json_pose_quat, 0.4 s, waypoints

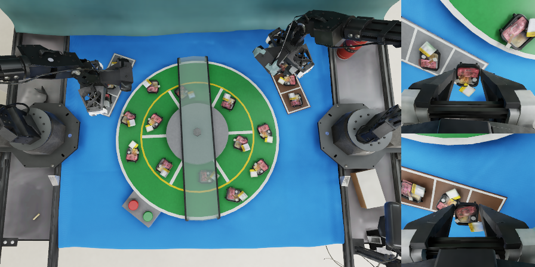R 216 -260 63, -2 -1 -100, 81 59 -3, 36. L 110 288 58, 0 -1 -100, -98 -17 1, 36. Camera -174 -7 795, 23 0 -97, 0 -100 0
{"right": {"position": [0.216, -0.260, 0.063], "rotation": [0.006, -0.452, -0.892, 0.011], "gripper": 0.036}, "left": {"position": [0.110, 0.288, 0.058], "rotation": [0.004, 0.766, -0.643, 0.000], "gripper": 0.036}}

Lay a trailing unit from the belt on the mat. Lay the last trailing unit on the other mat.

{"right": {"position": [0.248, -0.263, 0.025], "rotation": [0.006, -0.531, -0.847, 0.012], "gripper": 0.000}, "left": {"position": [0.113, 0.310, 0.024], "rotation": [0.003, 0.764, -0.645, -0.006], "gripper": 0.000}}
